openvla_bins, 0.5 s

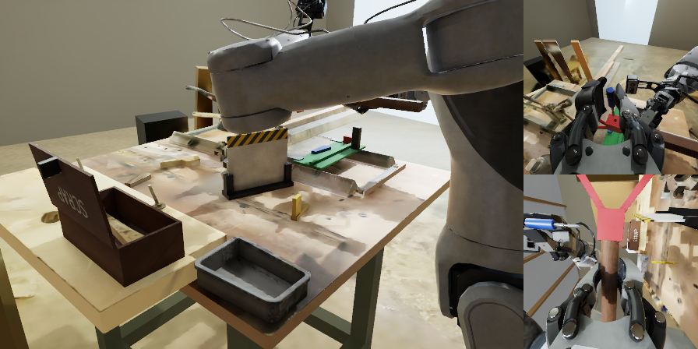R 216 -207 1037, -93 12 -34, -1 93 37, 26. L 158 -327 1018, 36 -35 87, 93 16 -32, 12. Camera 427, 0 -93 -37

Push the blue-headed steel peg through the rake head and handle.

128 128 128 128 128 128 0 128 135 130 128 128 128 0
